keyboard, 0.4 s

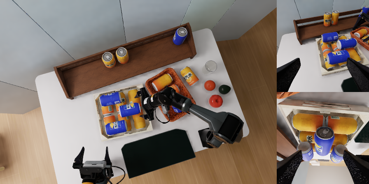R 8 977 74, -49 86 -9, 27 5 -96, 93. L -195 883 -132, 0 57 82, 100 -1 1, 100. Camera 1152, 0 99 15, 100 0 0

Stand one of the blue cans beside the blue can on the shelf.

R> a2 f4 s2 k1 x1
